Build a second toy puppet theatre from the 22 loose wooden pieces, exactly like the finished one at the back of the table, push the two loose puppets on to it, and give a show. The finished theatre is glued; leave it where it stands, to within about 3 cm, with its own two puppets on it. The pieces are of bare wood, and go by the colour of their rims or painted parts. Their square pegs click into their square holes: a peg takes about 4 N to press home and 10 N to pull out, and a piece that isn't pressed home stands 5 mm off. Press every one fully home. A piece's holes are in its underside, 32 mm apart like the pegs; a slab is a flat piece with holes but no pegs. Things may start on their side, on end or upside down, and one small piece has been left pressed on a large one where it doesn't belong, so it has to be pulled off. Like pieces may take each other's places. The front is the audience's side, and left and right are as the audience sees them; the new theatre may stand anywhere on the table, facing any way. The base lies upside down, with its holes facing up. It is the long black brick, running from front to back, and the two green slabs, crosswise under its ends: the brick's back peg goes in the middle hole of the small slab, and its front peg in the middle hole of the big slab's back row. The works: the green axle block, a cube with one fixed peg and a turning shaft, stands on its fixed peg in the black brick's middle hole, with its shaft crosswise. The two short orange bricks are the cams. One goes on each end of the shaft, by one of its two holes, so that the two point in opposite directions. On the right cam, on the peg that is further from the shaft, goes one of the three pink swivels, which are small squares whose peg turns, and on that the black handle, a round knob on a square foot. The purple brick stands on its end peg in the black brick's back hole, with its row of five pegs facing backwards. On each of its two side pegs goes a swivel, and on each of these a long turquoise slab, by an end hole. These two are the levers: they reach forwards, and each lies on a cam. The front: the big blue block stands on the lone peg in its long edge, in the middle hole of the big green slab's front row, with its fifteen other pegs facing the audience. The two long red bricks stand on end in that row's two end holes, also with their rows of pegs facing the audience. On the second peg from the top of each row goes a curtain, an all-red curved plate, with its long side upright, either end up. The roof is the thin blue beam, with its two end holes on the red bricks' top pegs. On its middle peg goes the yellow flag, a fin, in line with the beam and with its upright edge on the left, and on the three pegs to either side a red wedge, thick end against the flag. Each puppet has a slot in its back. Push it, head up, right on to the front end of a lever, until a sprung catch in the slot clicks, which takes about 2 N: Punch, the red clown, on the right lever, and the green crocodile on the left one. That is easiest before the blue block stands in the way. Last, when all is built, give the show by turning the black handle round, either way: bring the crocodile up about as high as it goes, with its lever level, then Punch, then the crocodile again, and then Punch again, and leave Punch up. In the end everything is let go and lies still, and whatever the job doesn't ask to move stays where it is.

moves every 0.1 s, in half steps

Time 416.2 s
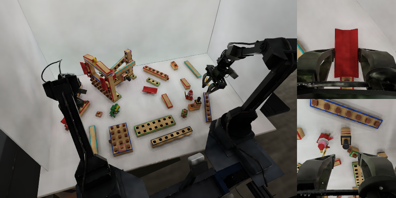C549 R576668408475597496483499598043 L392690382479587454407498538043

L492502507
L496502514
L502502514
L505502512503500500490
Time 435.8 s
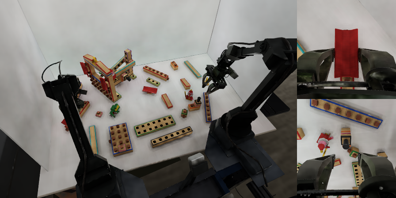C549 R576668408475597496483499598043 L392691381480587455408498538043

L499496517
L502496514
L505496512
L502494506
L503494503
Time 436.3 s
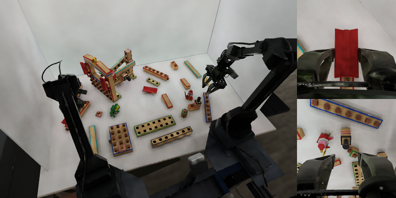C549 R576668408475597496483499598043 L392692382480587455407499538043

L500494500
L498494494
L493492492
L492492497
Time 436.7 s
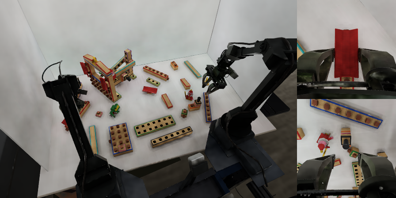C549 R576668408475597496483499598043 L392692382480587456408498538043

L494492502
L492492507
L497492508
L496494511
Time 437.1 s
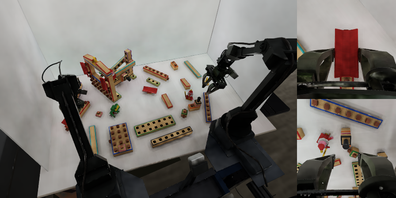C549 R576668408475597496483499598043 L392692382480587455408498538043

L499494511
L501496510
L501494507
L500494506
L497494503
L496494498
L494496500
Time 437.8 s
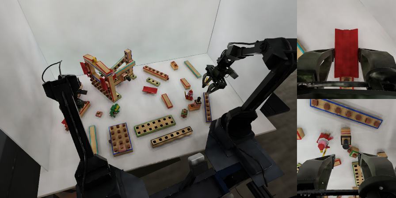C549 R576668408475597496483499598043 L392692382480587455408499538043

L496496501
L495496504
L495496504
L495496504
L495496504
L495496504
L495496504
L495496504
L497498503
L497498503
L497498503
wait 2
